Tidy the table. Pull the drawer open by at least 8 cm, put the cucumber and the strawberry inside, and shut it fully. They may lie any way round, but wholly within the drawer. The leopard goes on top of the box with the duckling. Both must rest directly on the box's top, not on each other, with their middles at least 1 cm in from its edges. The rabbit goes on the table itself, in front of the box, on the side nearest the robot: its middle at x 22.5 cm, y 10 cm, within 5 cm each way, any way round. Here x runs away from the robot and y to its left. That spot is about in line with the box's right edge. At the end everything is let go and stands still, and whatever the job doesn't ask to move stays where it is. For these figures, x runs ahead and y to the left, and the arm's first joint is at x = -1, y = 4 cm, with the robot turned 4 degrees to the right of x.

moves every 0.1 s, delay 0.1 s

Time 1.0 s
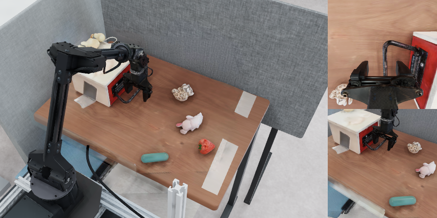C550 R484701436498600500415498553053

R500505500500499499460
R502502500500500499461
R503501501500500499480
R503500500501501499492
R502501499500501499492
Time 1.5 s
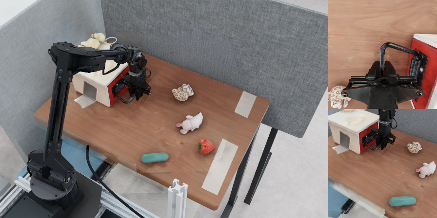C550 R483703436498600499414499550008

R502501500500501499492
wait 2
R507500496
R515500492
R525500486
R536499478
R545499473
R548498472
R540499476
R533499480
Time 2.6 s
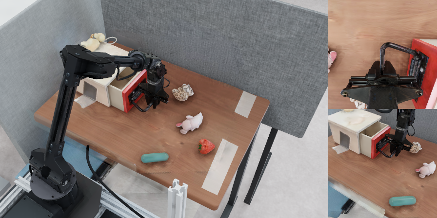C550 R498703428498600499413498550008

R525498485
R520499488
R513499493
R508499496
R506498497
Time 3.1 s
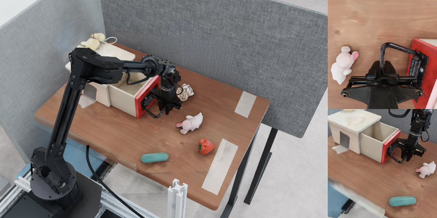C550 R506703423498600500413498550008

R506499497
R505499498
R503499499
R501499500
hold
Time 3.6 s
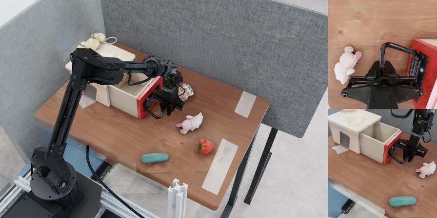C550 R507703422498600499413499550008

hold
R501499501500500500530
R501499501500500500530
R499488499500500500522
R495478499499499501505
R493475494499503501500
R493473490501507500500
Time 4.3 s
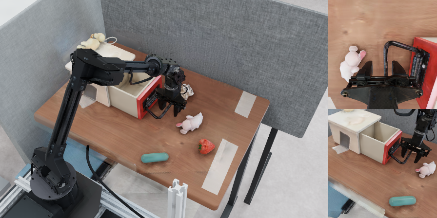C550 R509699421498600499415499553037

R487481471501518500516
R482490452500529501516
R482496445500535501509
R483501444501539500500
R483507448501534499500
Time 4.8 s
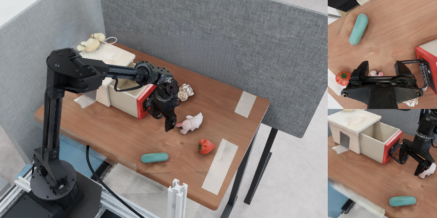C550 R503694402497600499448500586052

R484511452501529499500
R489514469501519500500
R493514482500511500500
R496508494501505500500
R495503498
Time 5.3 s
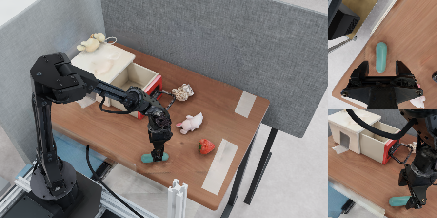C550 R499699385500600500485500599052

R497501500
R496501501
R497500501
R496500501
R497500501
R498500500
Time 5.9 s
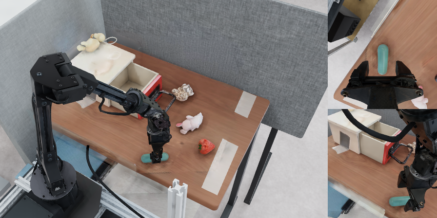C550 R498700385499600500486500599052

hold
hold
R499511501
R499521502
R498522501
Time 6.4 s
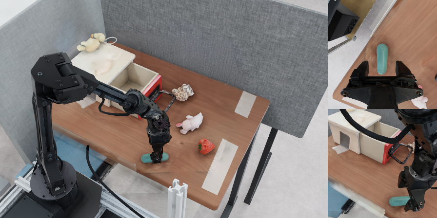C550 R499703385501600501486499599052

R496521499
R498512499498500501460
R498505499498500501460
R499501500499500501462
R499501499500500501478
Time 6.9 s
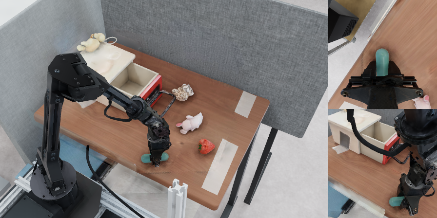C550 R498708385500600501487499599022

R499501499500500501479
R499501499499500501479
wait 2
R500488500
R500475501
R495461514
R496450530501501497490
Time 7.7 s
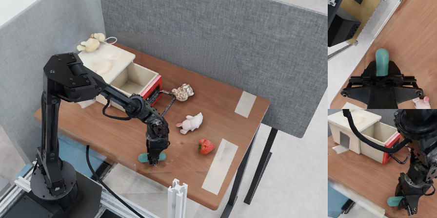C550 R496702385495600498489501599022

R493453547502499496490
R488459555502499497490
R485467560
R484472561
R482479563
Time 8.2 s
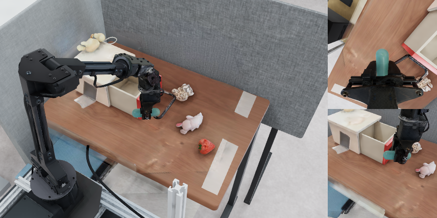C550 R491682412499600502491498600022

R480486563499499500490
R481496559
R482503555
R487511537
R492516520
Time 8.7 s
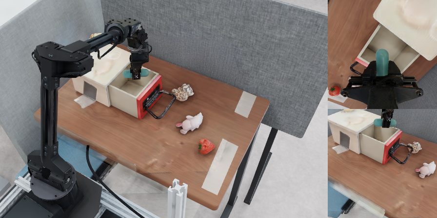C550 R484680438499600502491498600022

R497510508
R500502503
R501498501
R501497501
R501497501
R501497501
R500498501
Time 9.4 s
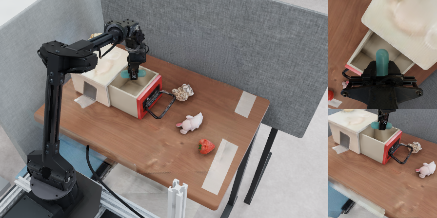C550 R482684441498600499490501599022

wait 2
R500510501
R499522501
R498533500
R497540496
R497539496
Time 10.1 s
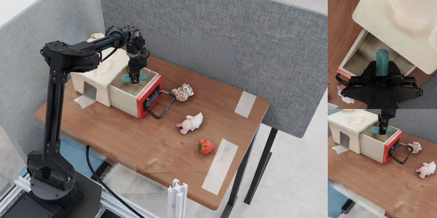C550 R483693442500600501490499600022

R497537496
R497530497
R497524497
R498514498
R498507498
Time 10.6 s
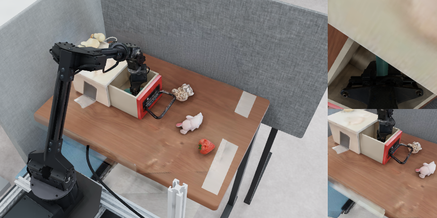C550 R482705441499600500490500600022

R499503498
R499503499
R499503499
hold
hold
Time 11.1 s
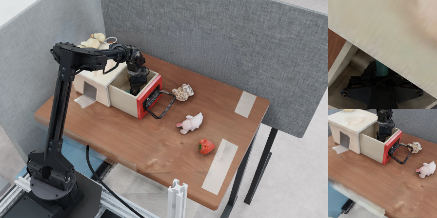C550 R482705441499600500490500600022

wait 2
R500500500501501500514
R500500499500501500512
R500485499500500500509
R501470500
R500453499
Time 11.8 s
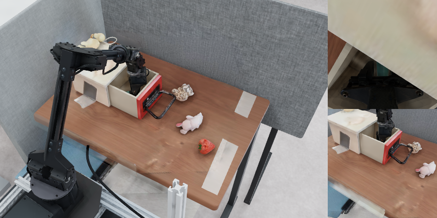C550 R482705441499600499491501600032

R501438501
R505444500502498499500
R508456496502496499500
R525473479501490500521
R540483465501485500521
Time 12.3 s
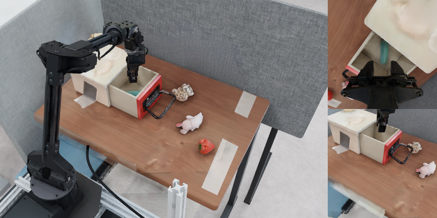C550 R483682439499600500478500598042

R551494454500484500511
R554502449500481500500
R552507450500479500500
R553509452501479499500
R553513452501479499500
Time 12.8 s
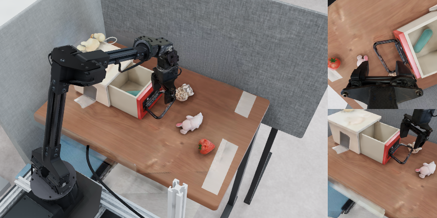C550 R509683416499600499440500580052

R552517451501479500500
R548522454500483501500
R546524458500486500500
R533521470500491499500
R521519480500496500500
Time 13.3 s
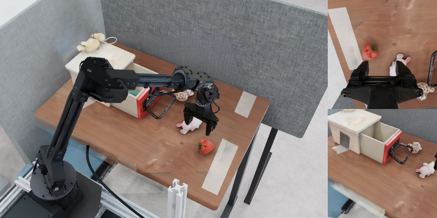C550 R531694396498600499417499556052

R510510491
R505502497
R503499500
R503498500
R503498501
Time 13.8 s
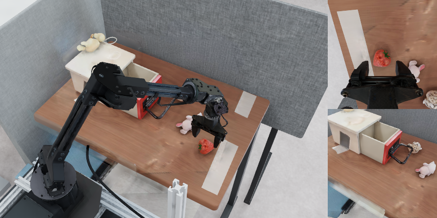C550 R533696393498600499417499555052

R502499500
hold
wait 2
R500508500501496499500
R500517501501492499500
R497522500500496501500
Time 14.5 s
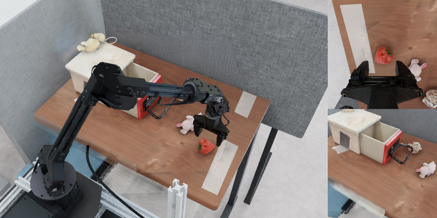C550 R535697394501600501414501551052

R494526499499499503500
R494521499
R495517499
R496510499
R496505499
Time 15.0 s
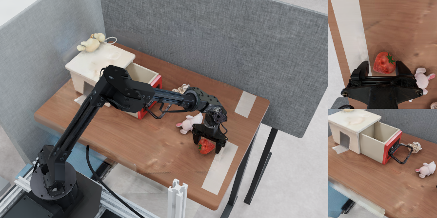C550 R534706394501600500413500549052

R496503499500501501460
R497502499500501501460
R497502499500500501460
R497502499500500501461
R498502499500500501462
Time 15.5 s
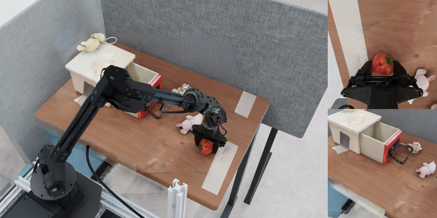C550 R534707394501600500413500549039

R498502499500500501462
R498501500
R498501499
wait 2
R499488500499501501490
R499475501
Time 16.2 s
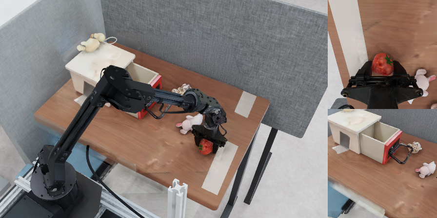C550 R534706394500600501413500549039

R489465511500507500490
R481459521501514498490
R470459533500517498490
R462463540500519498490
R459467543500520498490
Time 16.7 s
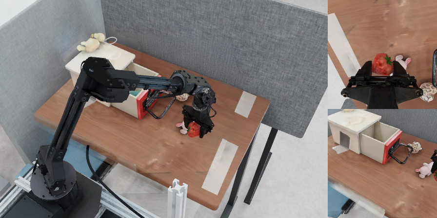C550 R522693404498600500431499572039

R458469543500522499490
R457473543500522499490
R456475543501522498490
R455478544501521498490
R454480545501520499490
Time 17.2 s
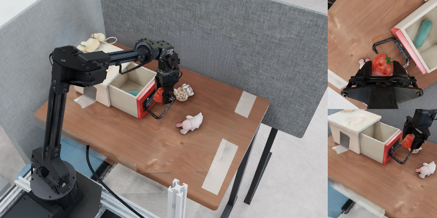C550 R502684422497600499467500595039

R458486543501517499490
R461493540501513498490
R473501527500508498490
R484510516499504499490
R495507507
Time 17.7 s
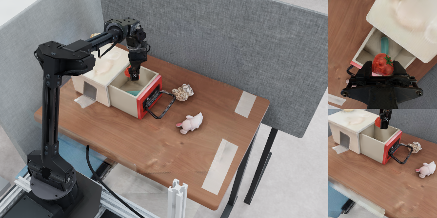C550 R481682440498600500494500600039

R500500504
R503496503
R504496503
R504496503
R504496503
R502497502
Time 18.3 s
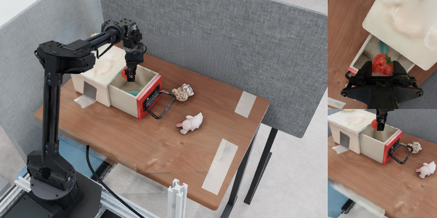C550 R481683440498600499494501600039

R501498502
R501498501
hold
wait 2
R499512500
R498525500
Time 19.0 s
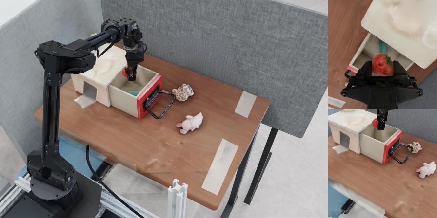C550 R481682441500600502494498600039

R498535499
R497539496
R498532496
R498525497
R499514498
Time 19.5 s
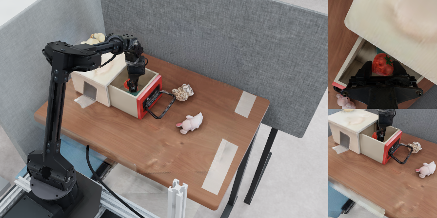C550 R482697441500600502494498600039

R498506497
R499503498
R499503498
R499502498
R499502498
R499502499
hold
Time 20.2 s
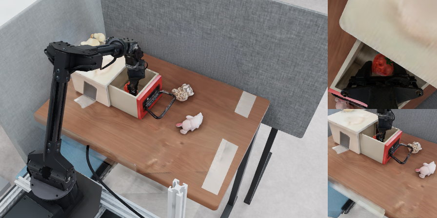C550 R481699441499600500494500600039

hold
R500500500500500501514
R500500500500500500511
R500485499500500500508
R500470500
R508454495500492500500
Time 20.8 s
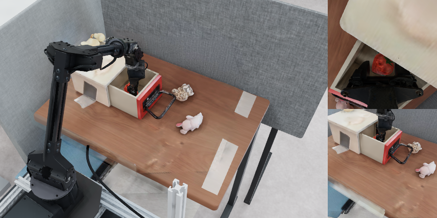C550 R481697440498600498494502600048

R515438492501483500500
R528437483502475500494
R540443475502471499493
R544463471501474499500
R543479471501477500500
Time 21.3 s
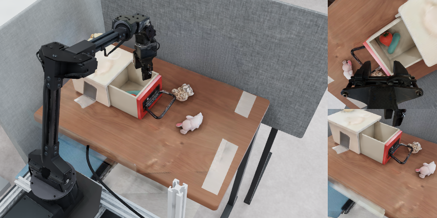C550 R492674433498600499453500588043

R536510474500477500500
R529533478500477500500
R518552485500477500500
R509565490499477501500
R503557494498487502500
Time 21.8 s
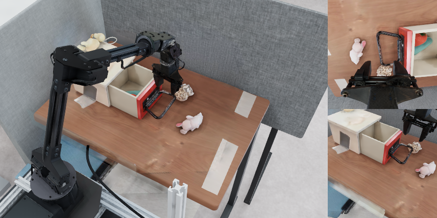C550 R507688424501600502415500553042

R500545496498497502500
R500530498
R499521498
R500511499499500501460
R500504499499500501460
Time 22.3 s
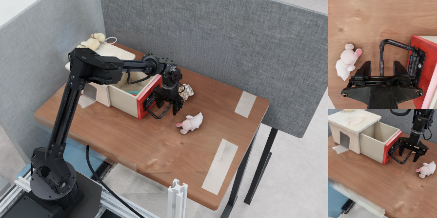C550 R507702423500600500414500551027

R500501499500500500473
R501500500500501500492
R501500500500500500492
R501500499500501500492
R492500505
R485499510
R473499517
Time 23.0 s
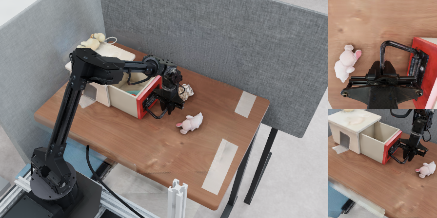C550 R507703423500600500413500550008

R464499523
R457499527
R456499528
R462499525
R468499521
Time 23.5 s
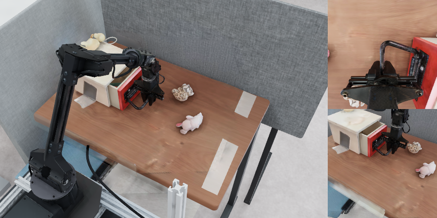C550 R491703432500600499414501550008

R476499515
R482499511
R489499507
R494499504
R496499503
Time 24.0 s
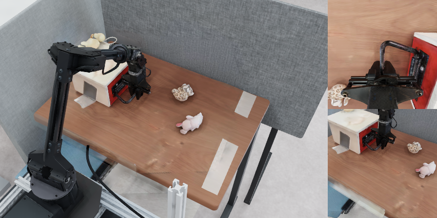C550 R484703437500600499414501550008

R496499503
R497499503
R497499503
R497499503
R498499503
R498500502
R498500502
R498500501
R499500501
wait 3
R499500500500500501536
R499499500500500500536
R500500499500494500526
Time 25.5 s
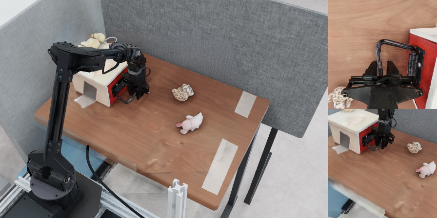C550 R481702439499600500416499555037

R506501495499497500507
R510492493
R514485491
R520474487
R527465484
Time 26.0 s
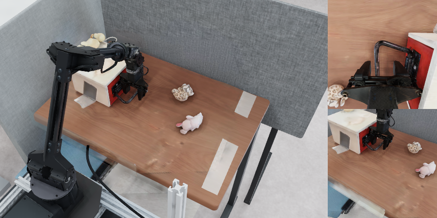C550 R483700437498600497414500550043

R518456496502500499510
R504453506501500499510
R484455522501499499506
R469458533501498499500
R457465539501496499500
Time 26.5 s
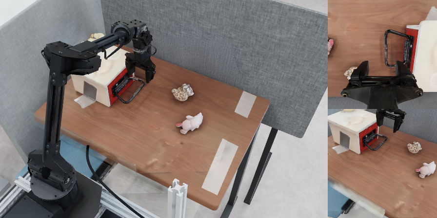C550 R483678442498600499415499553052

R453473541501496499500
R452482541499496500500
R451489541498496500500
R453498539501497500500
R455505537505498499500
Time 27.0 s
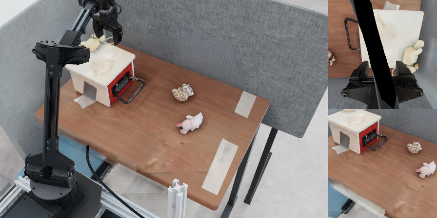C550 R459666464499600504413497549052

R470513524503498499500
R483518513501498500500
R494513505
R500505501
R504500501
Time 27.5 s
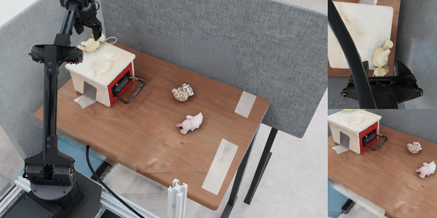C550 R448671470498600506411496546052

R504500501
R503500501
R503500501
R503501501
R503500500
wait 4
R497508499497500500500
R495518497495500500500
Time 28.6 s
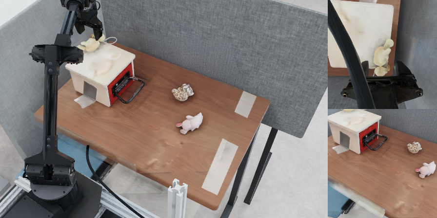C550 R448671471498600506411496546052

R497523497494500500500
R498522498495500500500
R499519498497500500500
R499516498
R499509499
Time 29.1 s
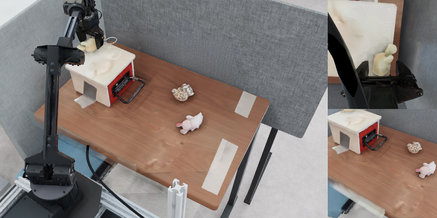C550 R448681470498600500412498547052

R499503499
R499502499499500500460
R499501499499500500460
R499501499499500500461
R499501499499500500472
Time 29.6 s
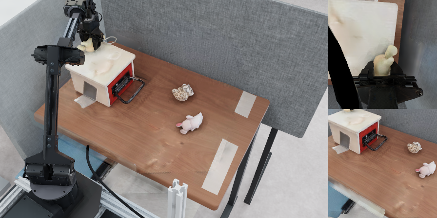C550 R448681470498600500412498547029

R499501499499500499472
R500501499499500499473
hold
R503495498
R504491497
R506492495
R506494493
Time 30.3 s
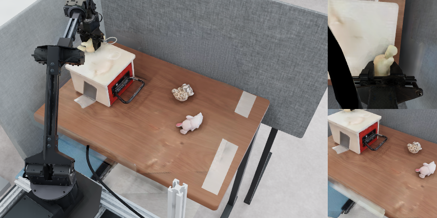C550 R448682470499600499412499547028

R505498495
R506500497
R504500499
R503498500
R503498500
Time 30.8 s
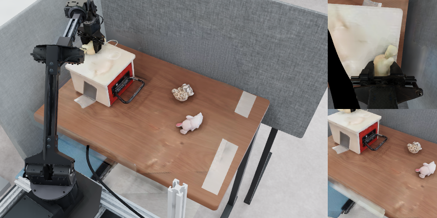C550 R449682468499600497412500547028

R503498500
R503497500
R503498500
R502498501
R502498501
hold
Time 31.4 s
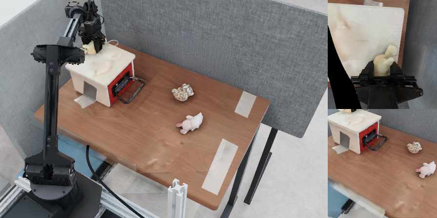C550 R450682467499600498412500547028

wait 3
R500500500501500501526
R500500500501500501526
R499487500500500500521
R499476500
R501470498
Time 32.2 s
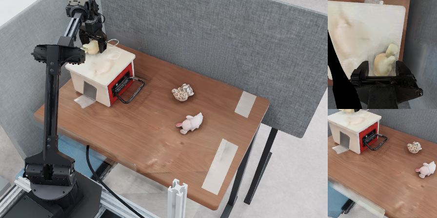C550 R451678468499600499412499547052

R504470497
R521481492500501500500
R538493487
R553505481499504500500
R560512480500505500500
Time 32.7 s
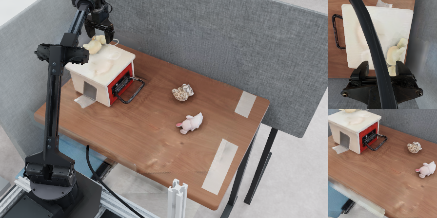C550 R463671464499600499412500547052

R560516479500505501500
R559519479500505501500
R558522479500506500500
R557525479500506500500
R555529479499505501500
